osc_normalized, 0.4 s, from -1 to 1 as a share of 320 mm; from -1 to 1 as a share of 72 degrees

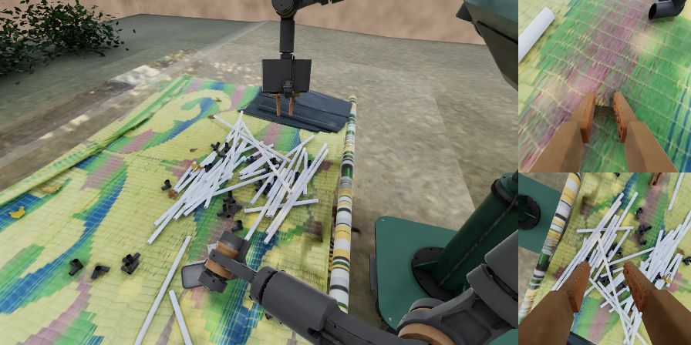R 505 -64 301, -10 32 -94, 92 39 3, 30. L 590 334 16, 30 -51 -80, -87 -50 -1, 16. Camera 366 661 668, 22 -73 -64, -96 -29 0

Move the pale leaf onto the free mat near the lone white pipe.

[0.000, 0.000, 0.000, 0.000, 0.000, 0.000, 0.17, -0.027, 0.041, -0.001, 0.012, 0.001, -0.004, 0.60]
